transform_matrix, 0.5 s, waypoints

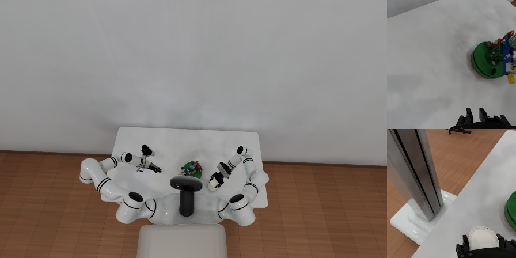R 233 -174 93, -38 50 -78, 81 58 -2, 54. L 301 201 152, 10 -45 -89, -68 -68 26, 17. Camera -149 -22 1473, 50 0 -86, 1 -100 1
right matrix: -0.441 0.813 -0.380 0.233 0.642 0.582 0.499 -0.174 0.626 -0.024 -0.779 0.093; gripper: 0.054
left matrix: 0.723 -0.684 0.099 0.301 -0.582 -0.680 -0.446 0.201 0.373 0.264 -0.890 0.152; gripper: 0.017

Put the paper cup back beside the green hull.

right matrix: -0.441 0.813 -0.380 0.234 0.643 0.581 0.498 -0.174 0.626 -0.025 -0.779 0.080; gripper: 0.053
left matrix: 0.723 -0.684 0.099 0.301 -0.583 -0.680 -0.445 0.201 0.372 0.264 -0.890 0.152
